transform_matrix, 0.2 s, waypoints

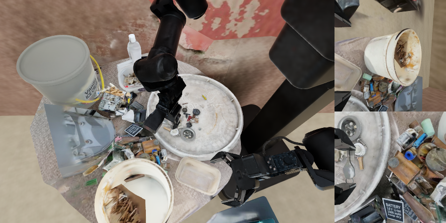R 391 -77 77, 8 -2 -100, 60 -79 7, 63. L 350 210 179, 79 -17 -59, -18 -98 4, 107. Camera 518 268 780, -18 -48 -86, -94 35 0
right matrix: 0.793 0.604 0.080 0.391 0.607 -0.794 -0.023 -0.077 0.050 0.067 -0.997 0.077; gripper: 0.063
left matrix: 0.583 -0.182 0.792 0.350 -0.079 -0.983 -0.168 0.210 0.809 0.035 -0.587 0.179; gripper: 0.107

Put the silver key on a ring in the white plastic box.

right matrix: 0.737 0.674 0.047 0.397 0.676 -0.737 -0.025 -0.140 0.018 0.050 -0.999 0.097; gripper: 0.052
